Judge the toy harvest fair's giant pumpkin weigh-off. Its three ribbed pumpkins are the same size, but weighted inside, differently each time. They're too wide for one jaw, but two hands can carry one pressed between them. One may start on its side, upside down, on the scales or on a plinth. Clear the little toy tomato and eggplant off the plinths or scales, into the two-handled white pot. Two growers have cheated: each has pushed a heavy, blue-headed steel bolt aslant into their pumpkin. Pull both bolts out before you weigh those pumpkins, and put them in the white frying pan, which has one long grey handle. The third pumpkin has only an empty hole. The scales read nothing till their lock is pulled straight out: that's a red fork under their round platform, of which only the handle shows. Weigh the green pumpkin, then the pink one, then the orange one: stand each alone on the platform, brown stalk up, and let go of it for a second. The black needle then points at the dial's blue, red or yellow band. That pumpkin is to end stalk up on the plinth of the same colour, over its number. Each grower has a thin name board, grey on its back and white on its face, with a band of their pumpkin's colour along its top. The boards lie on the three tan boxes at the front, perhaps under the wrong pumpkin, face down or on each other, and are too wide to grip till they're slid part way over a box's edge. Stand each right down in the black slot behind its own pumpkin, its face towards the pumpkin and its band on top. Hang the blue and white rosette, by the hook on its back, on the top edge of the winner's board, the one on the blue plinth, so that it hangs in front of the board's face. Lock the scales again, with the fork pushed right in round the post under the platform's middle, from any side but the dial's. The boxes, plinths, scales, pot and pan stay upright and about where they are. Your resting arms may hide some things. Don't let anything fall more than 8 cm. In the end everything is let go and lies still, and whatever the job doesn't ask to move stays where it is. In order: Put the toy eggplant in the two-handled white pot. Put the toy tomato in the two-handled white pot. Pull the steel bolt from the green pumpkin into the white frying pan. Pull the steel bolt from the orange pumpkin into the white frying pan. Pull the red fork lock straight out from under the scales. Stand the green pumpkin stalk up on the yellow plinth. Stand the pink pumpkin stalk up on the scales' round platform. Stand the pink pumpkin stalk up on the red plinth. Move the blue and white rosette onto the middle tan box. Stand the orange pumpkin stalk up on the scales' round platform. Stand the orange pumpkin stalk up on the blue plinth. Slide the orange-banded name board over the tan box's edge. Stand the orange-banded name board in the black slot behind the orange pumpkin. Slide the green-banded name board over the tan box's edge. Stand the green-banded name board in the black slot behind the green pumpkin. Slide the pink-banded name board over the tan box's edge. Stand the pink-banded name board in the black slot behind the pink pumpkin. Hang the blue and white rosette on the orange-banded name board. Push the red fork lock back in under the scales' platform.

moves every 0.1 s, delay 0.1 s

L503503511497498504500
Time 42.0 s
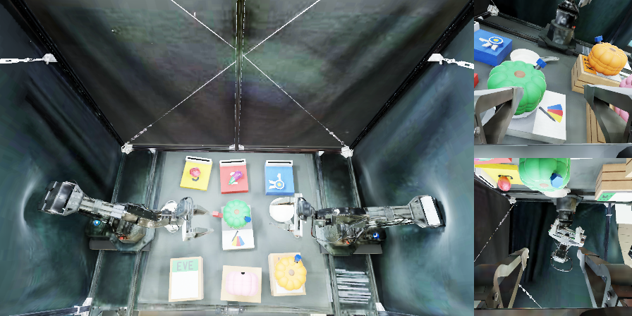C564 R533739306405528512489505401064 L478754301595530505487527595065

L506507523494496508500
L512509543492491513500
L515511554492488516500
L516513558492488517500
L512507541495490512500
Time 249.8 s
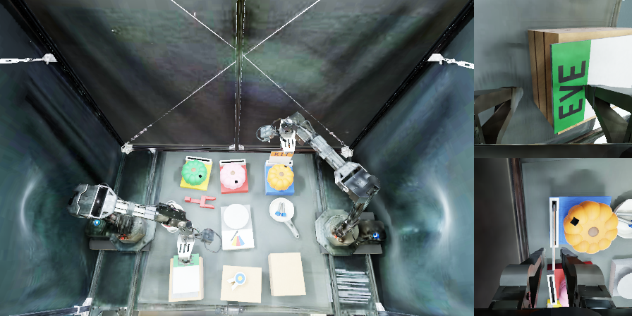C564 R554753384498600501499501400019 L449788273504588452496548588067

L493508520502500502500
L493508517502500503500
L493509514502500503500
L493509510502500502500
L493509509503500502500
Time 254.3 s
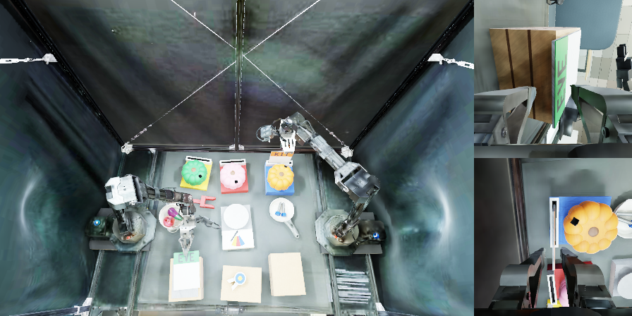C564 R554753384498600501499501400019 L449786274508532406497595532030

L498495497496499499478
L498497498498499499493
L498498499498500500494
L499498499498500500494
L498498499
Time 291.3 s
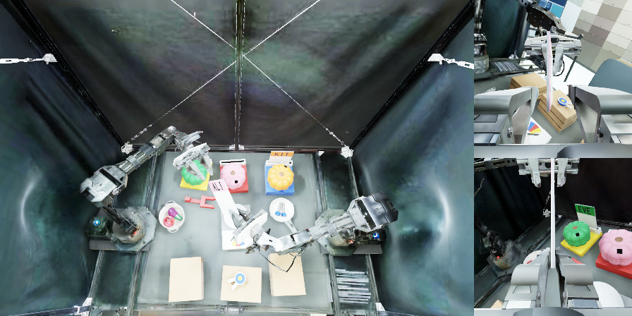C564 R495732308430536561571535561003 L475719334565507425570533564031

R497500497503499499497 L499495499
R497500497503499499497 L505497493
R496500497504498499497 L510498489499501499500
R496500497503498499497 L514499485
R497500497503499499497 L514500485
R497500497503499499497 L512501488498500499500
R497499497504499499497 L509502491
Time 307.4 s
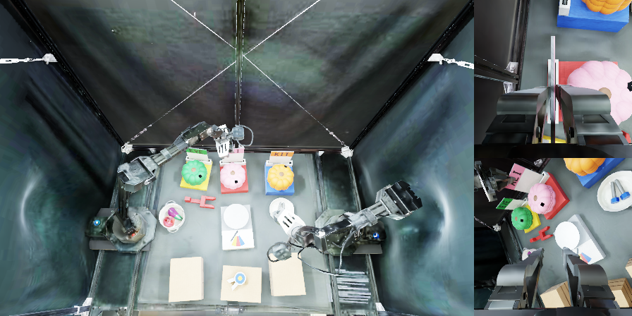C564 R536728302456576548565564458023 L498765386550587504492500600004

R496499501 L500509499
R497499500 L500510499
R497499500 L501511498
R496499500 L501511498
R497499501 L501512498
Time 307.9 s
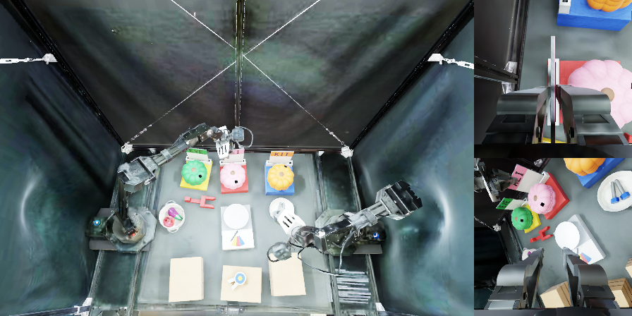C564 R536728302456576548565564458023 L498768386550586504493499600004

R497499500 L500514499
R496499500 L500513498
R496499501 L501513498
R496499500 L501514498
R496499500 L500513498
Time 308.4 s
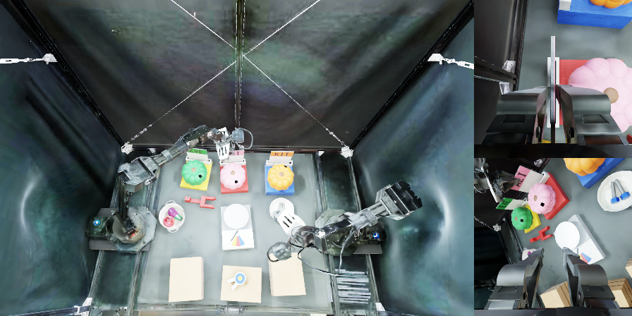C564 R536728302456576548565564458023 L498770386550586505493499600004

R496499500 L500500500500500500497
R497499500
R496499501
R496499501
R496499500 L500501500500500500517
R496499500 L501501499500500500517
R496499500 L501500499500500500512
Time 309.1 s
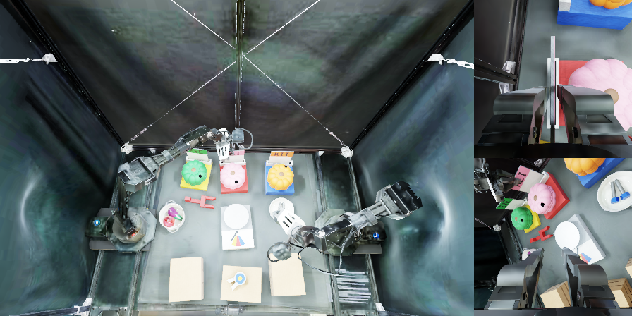C564 R536728302456576548565564458023 L498771386551586505493499600012

R496499501
R497499500 L496491499
R497500501 L491481498
R497499500 L487470496502505500500
R497499500 L484463496503509499500
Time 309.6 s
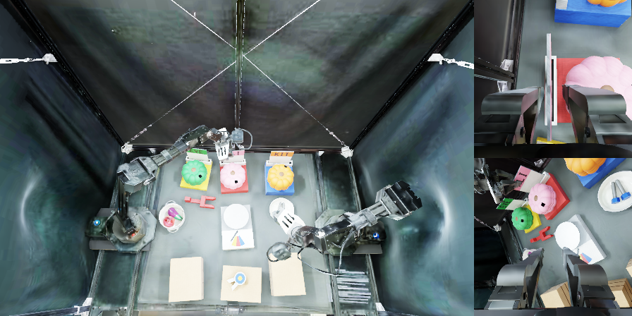C564 R535728302456576549565564458023 L497769384550587503494500600019

R498499500 L486466486506519499511
R498500500 L489472475508527499511
R498500500 L494482457510534499515
R498500500 L497492443510538500510
R498500500 L501499430510540501514
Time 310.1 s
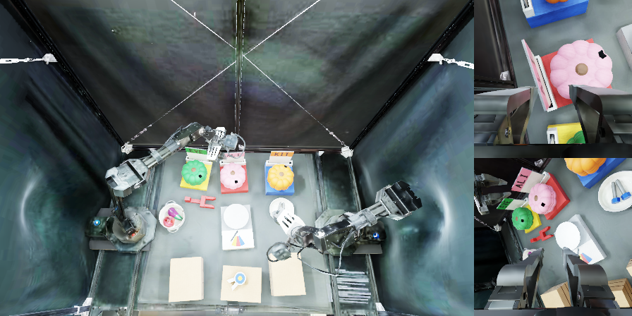C564 R535728302456576549565564459023 L491758375549587495532488594036

R498499500 L502501425510541502509
L501503422510541502514
L499506421510541502510
L498508421510540502512
L499509422510540502507
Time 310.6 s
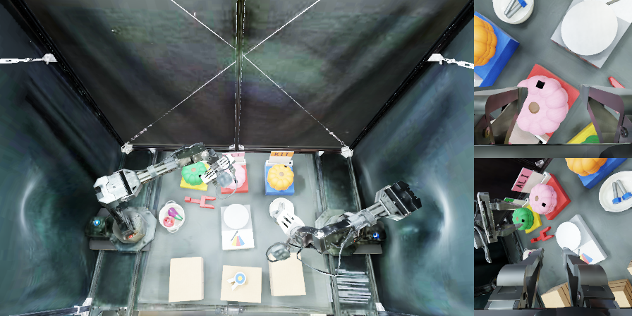C564 R535728302456575549565564459023 L492758343540590481582475552057

L499508423511540502506
L499510422511540503500
L498511422511540503500
L498511423511540503500
L498512424511541503500
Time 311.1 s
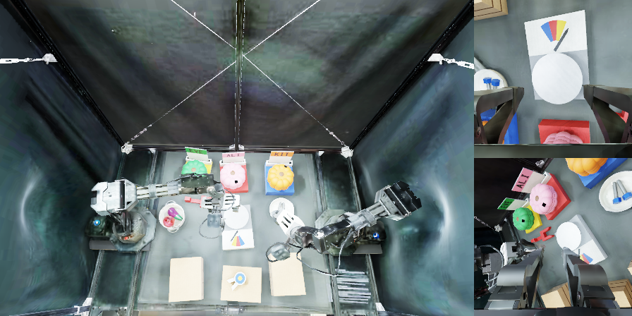C564 R535728302456575549564564459023 L493761309524594477596473489064

L500513425511541503500
L502511426511541503500
L502512427511540503500
L502512432512539502500
L502512435512539502500
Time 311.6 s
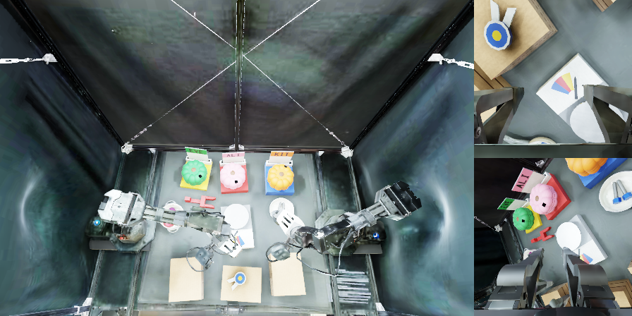C564 R535728302456575549564564459023 L494764276509598483569482430064

L502510445511538502500
L501510451511537502500
L501509465510532502500
L501507474509528502500
L501506487506517502500
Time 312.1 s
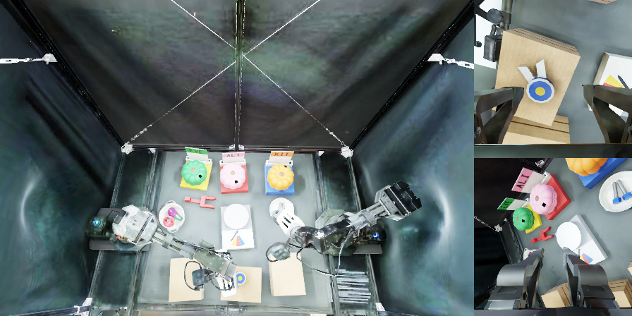C564 R535728302456575549564564459023 L494768254501600496520496402064

L501504496503507501500
L500502500
L500502500
L500502500
L500502500
L500502500
L500503500
L500502500
L500502500
L500503500
L500502500
L500502500
L500502500
L500502500
L500502500
L500503500
L500502500
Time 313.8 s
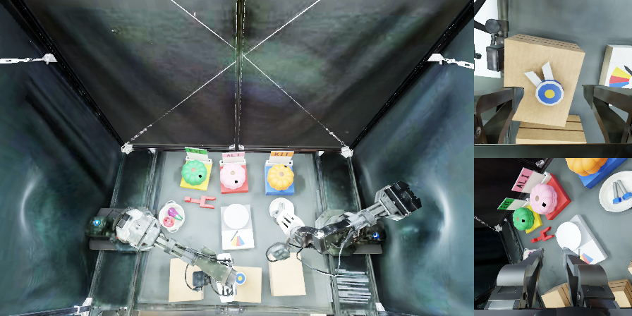C564 R535728302456575549564564459023 L495768252500600500510500400064

hold
hold
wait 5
L508502500
L517505500
L522512501
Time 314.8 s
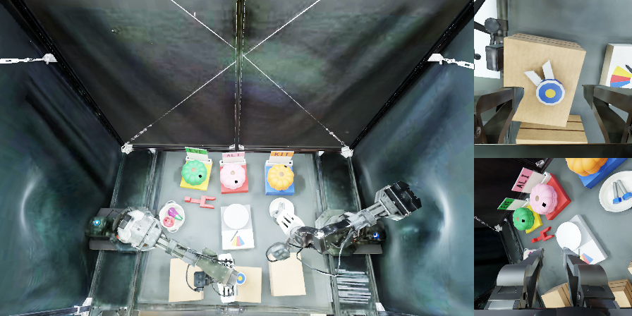C564 R535728302456575549564564459023 L496769251500600500509500400064

L524517503
L519522504
L515523503
L509521502
L505517502
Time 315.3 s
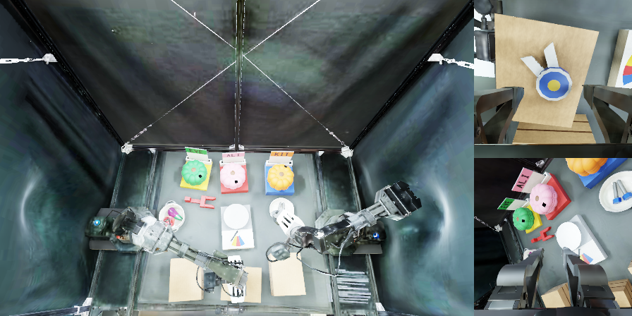C564 R535728302456575549564564459023 L504777251499600500509500400064

L502515503
L500517505
L499516504
L500514505
L500509505501499501470
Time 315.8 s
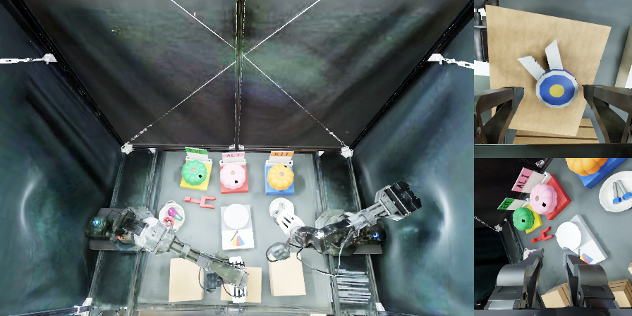C564 R535728302456575549564564459023 L505783250501600500509500400064

L499506505501499501470
L499503504500499501482
L499502505500499501489
L499503504500499501489
L499503504500499501489
L499494504
L499484504
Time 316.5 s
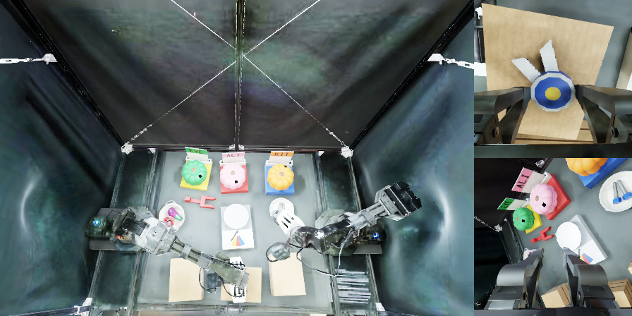C564 R535728302456575549564564459023 L505784251500600500509500400046

L500472504
L501463503
L502462503
L502464503
L501475503
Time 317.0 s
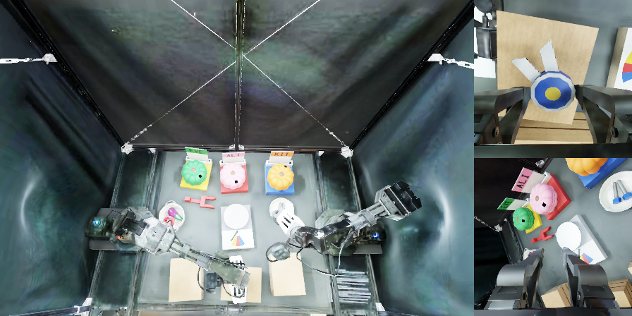C564 R535728302456575549564564459023 L504774251498600501509501400046

L501486503
L501492503
L502493503
L502493503
L502494503
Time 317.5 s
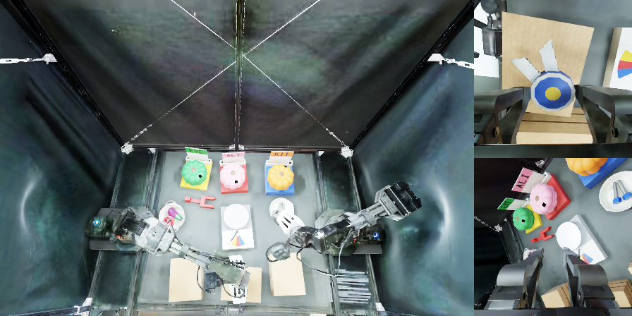C564 R535728302456575549564564459023 L504771251498600501509501400046

L501495503
L501495504
L501495503
L501495503
L501495503
L501495503
L501495503
L501495503
L501495503
L501495503
L501495503
L501495503
L501495503
L501495503
L501495503
L501495503
L500495502
L500496502
L500495501
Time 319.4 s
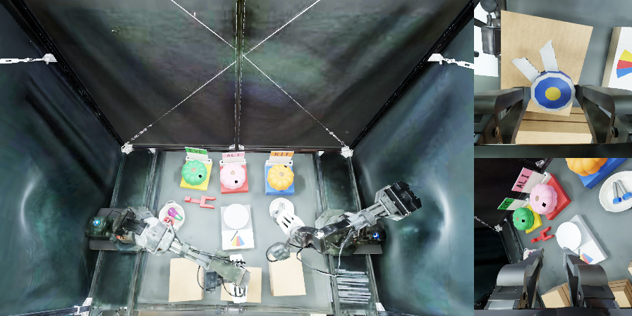C564 R535728302456575549564564459023 L505771251499600500509501400046

R495504502491506500500 L501490516506493494490
R490507504481512501500 L501485533513486489490
R484511509471519502507 L501478550519479484490
R480512510465523503507 L500476557523475482490
R478512509462524503508 L499476562526474480490
R477512508461525503505 L499475563527474480490
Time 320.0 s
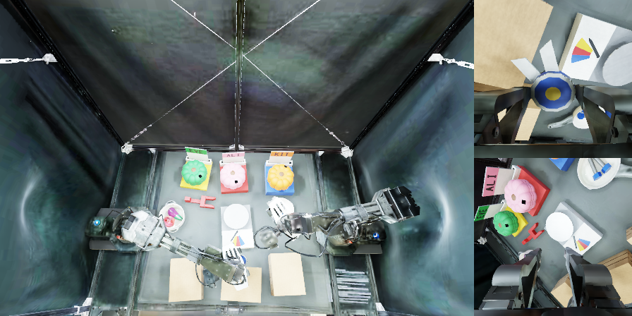C564 R530732304463588529551545427030 L506764270513596526539519410046

R477512506461525503507 L499475562527474480490
R477511506461525503505 L499475562527474481490
R476510506461525504507 L499477558525476482490
R476510507460525504500 L499477556523478484490
R476509506460524504500 L499481548520482487490
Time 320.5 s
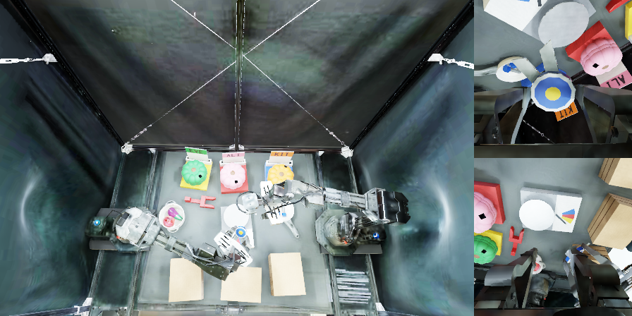C564 R520738308463592489516495401041 L506754295520573566577530444046

R477510507461524503500 L499487540517485490490
R480510505464522502500 L499496524511491495490
R483509504468519502500 L500501511506496499490
R489505502480512502500 L500503504503499500490
R495502501490506501500 L500504502
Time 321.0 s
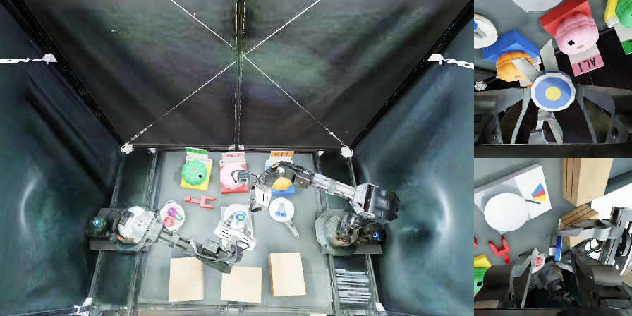C564 R512742311451577459487448416042 L505748307516559579589527462046

R499500499496502500500 L500503502
R500501498 L500503502
L500503502
L500502502
L501502501
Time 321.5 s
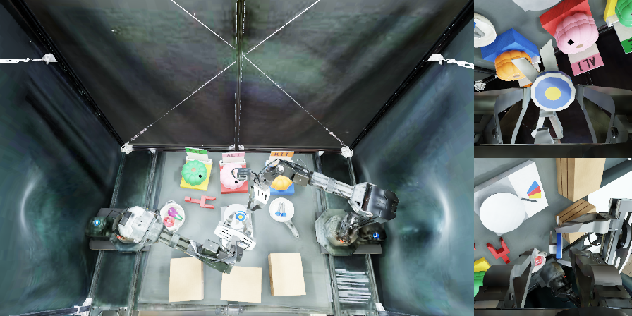C564 R511742312449575458485444419042 L505749307516558580589527463046

hold
hold
hold
hold
hold
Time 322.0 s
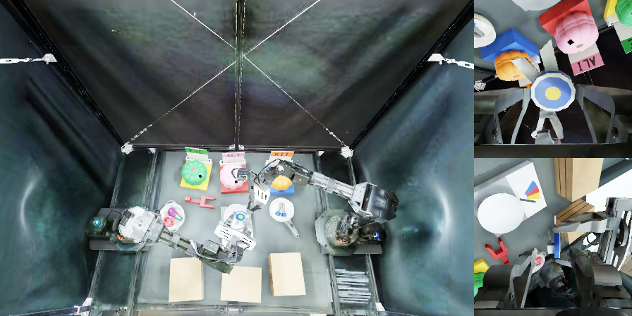C564 R511742311449575457485443419042 L505749307516558580589528463046

hold
R496505497
R493510494
R490514491
R489514488
R491512489
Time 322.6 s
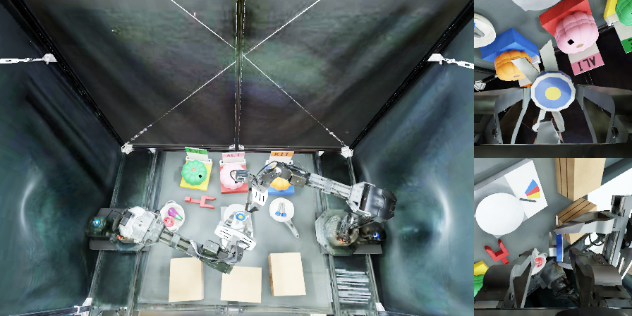C564 R508745310449575457484442420042 L506749307516557580589528463046

R493510491
R494507493
R495506493
R495506492
R495507493
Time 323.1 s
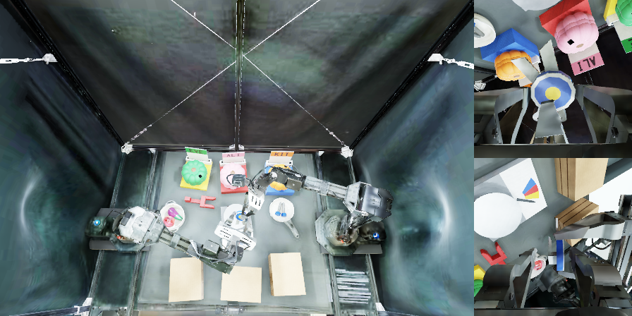C564 R506749308449575457483442420042 L506749307516557580589528463046

R495506493
R497504494500499500460
R498501496500499500460
R499500497501499500472
R500501498501499500481 L500499499
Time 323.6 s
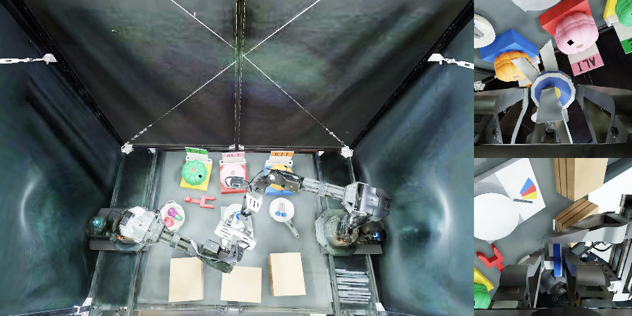C564 R504751306449574456483442421019 L506749308515558580589528463046

R500501499501499500481 L500499498
R499501498501499500481
R499501498
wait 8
L500498501500500500520
L500498500500500500520
R500498499 L500498500500500500514
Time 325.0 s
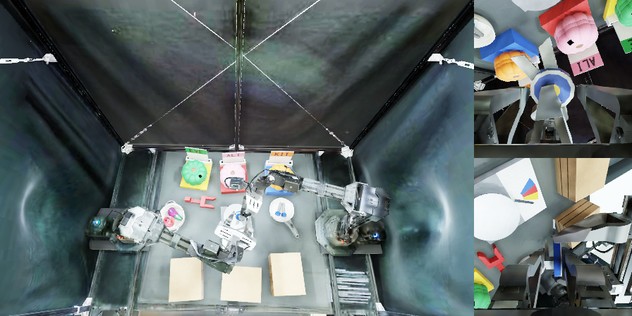C564 R504752306450575457483443420019 L505749307515557581589528463057

R500496500
R500496501 L498492488
R500496501 L496485477
R500496500 L495480468
R500496501 L495481464
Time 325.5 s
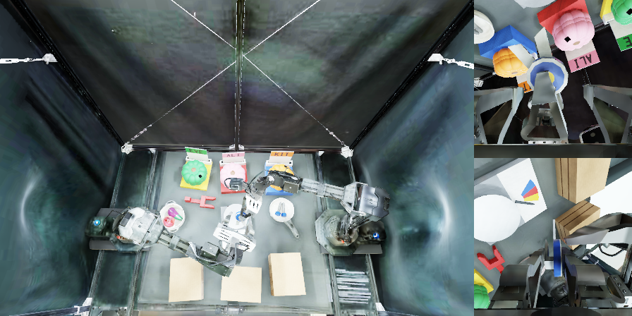C564 R504752306450575457483443420019 L504745304515557581589528464064

R509495516503499501490 L497489476
R520495531507498501490 L500497488
R531493551511499502490 L501501498
R538493562513499502490 L501503500
R543495567513499501490 L501503499
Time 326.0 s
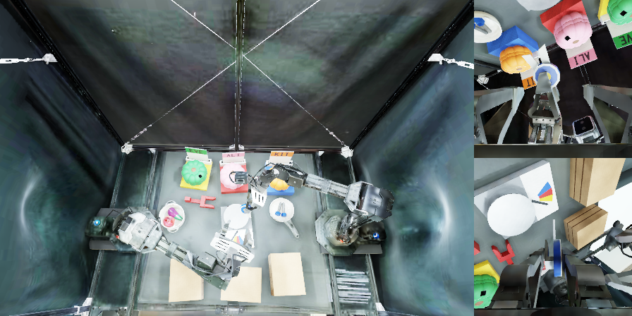C564 R511751316451578462488450414019 L503740296516557581589527464064

R544496567513498501490 L501503500
R545496566514498501490 L501503500
R544496566514498501490 L501503500
R544496565514498500490 L501503500
R543493565514499501490 L501503500
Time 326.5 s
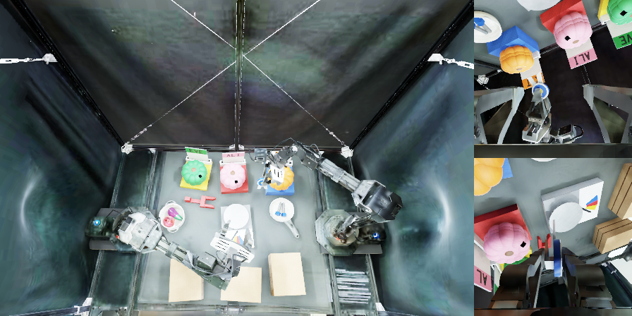C564 R529750344451584476493469405019 L503740296516557581589528464064

R541492564513499501490 L501503500
R539493561513499501490 L501503500
R535496556511499501490 L501503500
R531496550510499501490 L501503500
R525500541507499501490 L501503500
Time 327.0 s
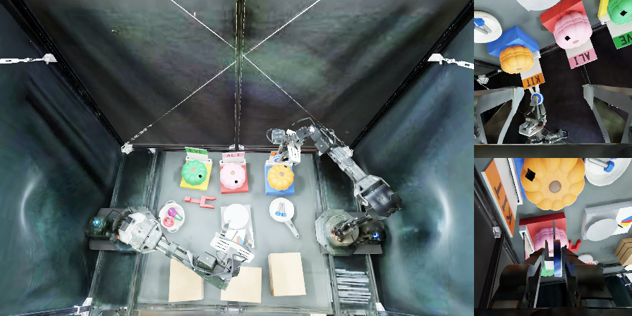C564 R546748369450586491498488401019 L503741296516557581589528463064

R520503534506500501490 L501503500
R512509523504500500490 L501503500
R507512517 L501503500
R504513512 L501503500
R503515508 L501502500
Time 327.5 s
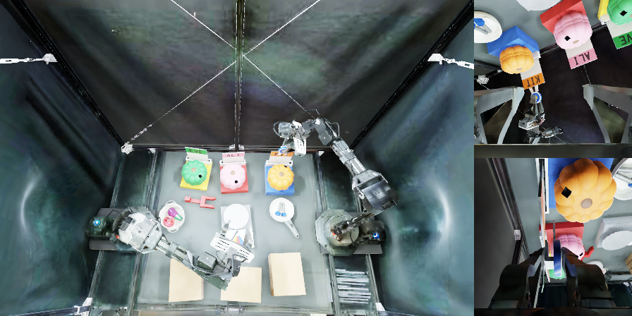C564 R552751381450587496500496400019 L503741296516557581589528463064

R504511505 L501502500
R503507502 L501503500
R503504501 L501502500
R503503501 L501503500
R503502501 L501503499
R503502501 L501503500
R503503501 L501503500
R503503501 L501503500
R503502502
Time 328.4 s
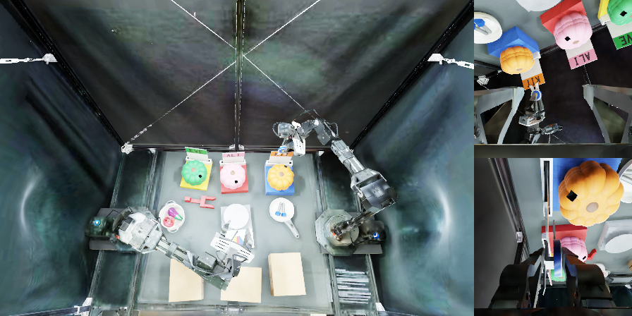C564 R552754382450587497500497400019 L503741296515557581589528463064

R503502502
R503503501
R503502501
R503502501
R503502501
R503502501
R503502501
R503502501
R503502501
R503502501
R503502501
R503501501
hold
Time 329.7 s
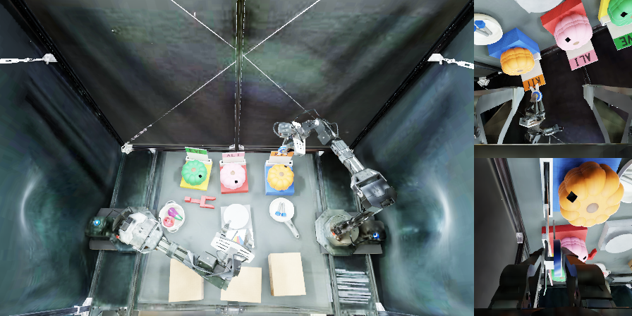C564 R553754382450587497499496400019 L503741296515557580589528463064

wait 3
R500502501
R500502502
R501502502
R501502503
R501501502
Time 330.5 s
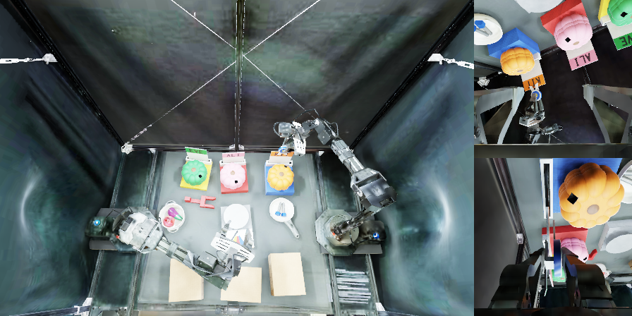C564 R553755382450587496499495400019 L503741296515557580589528463064

hold
R500503500
R500506500
R499505500
R499506501
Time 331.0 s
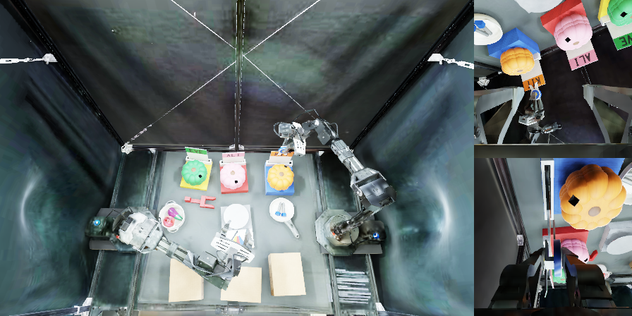C564 R553756383450587497499496400019 L503741296515557580589528463064

R500507500
R499507500
R499507500
R499508500
R500507499
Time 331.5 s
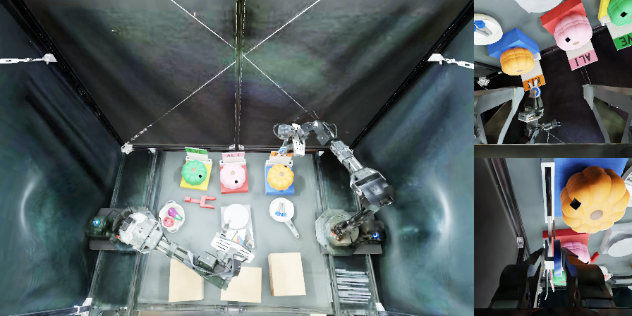C564 R553759383450587497499496400019 L503741296515557580589528463064

R500507499
R499508499
R499507500
R499507499
R499507499
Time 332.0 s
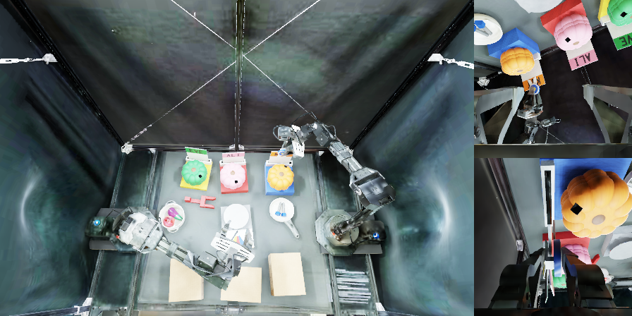C564 R553762383450587497499496400019 L503741296515557580589528463064

R499507499
R499507500
R499508499
R499507499
R500508499
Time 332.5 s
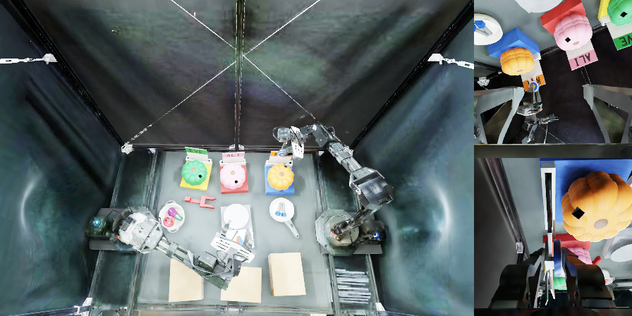C564 R553764383449586497498496400019 L503741296515557580589528463064

R500500500500500500490
R500500500
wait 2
R499501499500500500517 L492507506495494494500
R499501499500500500517 L483515512491489489500
R500500500500500500514 L472521521486481482492
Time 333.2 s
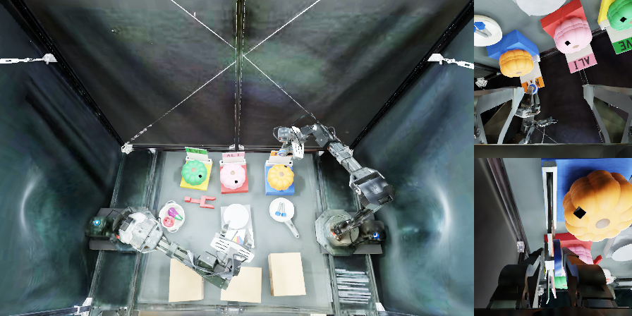C564 R553765383449586498498496400027 L502744297514559579591524466064

L466523526482476479492
R503493499 L464526527481472477491
R507486500 L463527526481470477495
R511476501 L465527524481468478492
R514468504 L466526522482466478494
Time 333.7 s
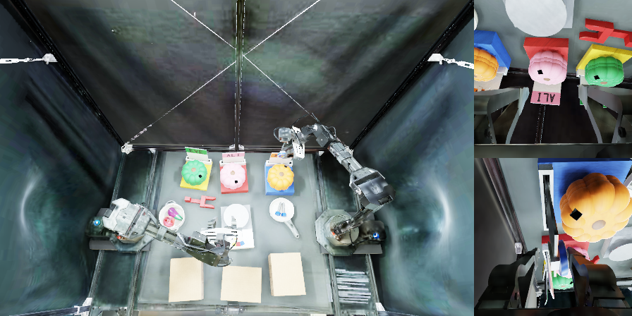C564 R555764382449586496499494400035 L488756307507574566599487504052

R514467504 L468525522483464479492
R512469503 L469525521484464481495
R507478503 L471524519485463482495
R503486502 L471524518486462483500
R500491502 L473523517487461484500
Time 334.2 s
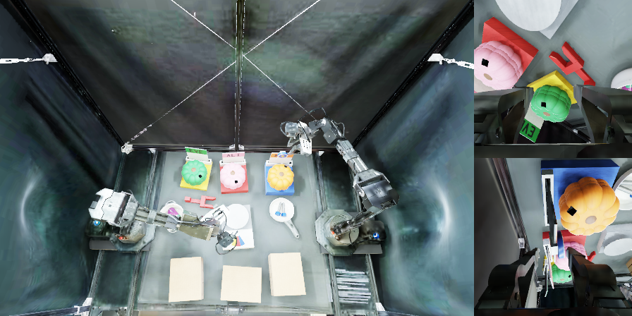C564 R559755383449586496499495400035 L475767317500587549572466560042

R500492503 L474523517488460485500
R500492502 L474522516489459486500
R500492502 L474522516489459487500
R500491502 L476521515490458488500
R500492502 L476521515490458489500
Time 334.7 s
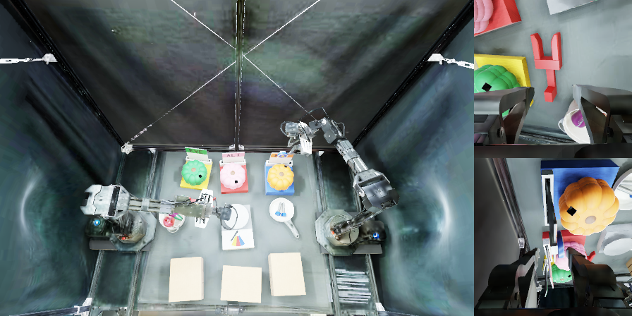C564 R559755383449586496499495400035 L463777325495595532514469594041

R500491502 L477521514491458490500
R500492503 L477520514491457490500
R500492503 L478520514492457491500
R500492503 L478520514492456492500
R500492503 L478520513493456493500
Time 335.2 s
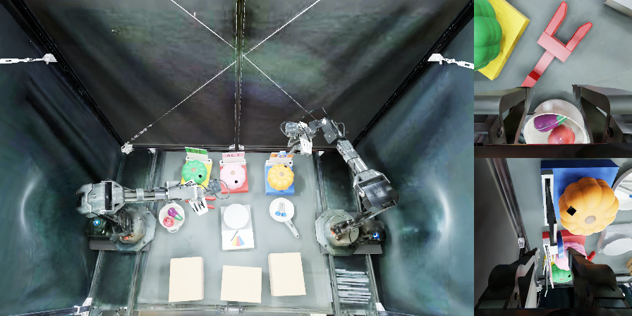C564 R559755383449586496499495400035 L454785331495599516448484584041

R500493502 L479519512493456494500
R500492502 L480519512493457495500
R500494502 L480519512493458495500
R500494502 L482517510494462496500
R500495502 L484515509495466497500
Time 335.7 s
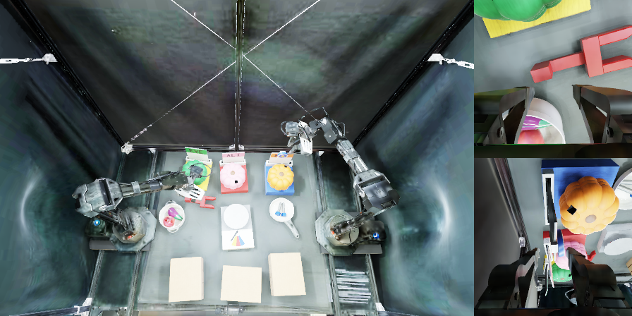C564 R559754383449586496499495400035 L445793338498600503406497534041

R500495502 L490510504497480498500
R500495502 L495506500498491499500
R500495502 L499503498
R500495502 L498503498
R500496501 L498503497
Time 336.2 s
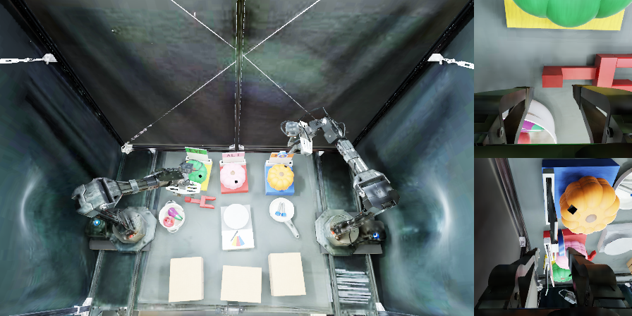C564 R559754383449586497499496400035 L443795340500600500401500513041

R500497501 L498503498
L498503498
L498503498
L498503498
L499502498
L498502498
L498502498
L498502498
L498503498
L498503498
L498503498
L498503498
L498503498
L498503498
L498503498
L498503498
L498503498
L499502499
